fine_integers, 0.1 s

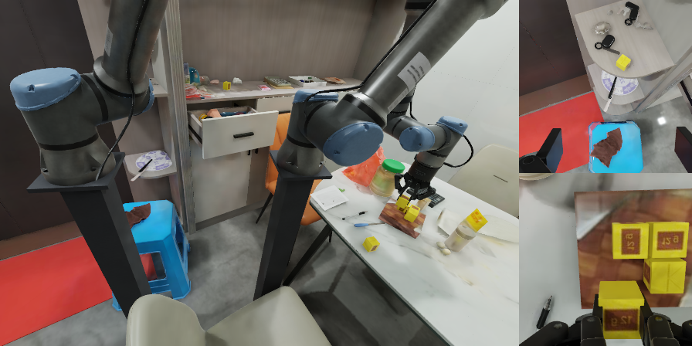R -71 -742 111, 0 0 -100, -81 -58 0, 27. L 378 368 672, 50 0 -86, 2 -100 1, 87. Camera -565 -3 620, 79 -24 -57, -22 -97 11
-7130,-74177,11133,27918,-14375,96,2749,37818,36822,67164,30297,275,8155,8736

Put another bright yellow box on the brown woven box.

-6829,-74703,9505,27918,-14375,96,0,37818,36822,67167,30298,275,8156,8741
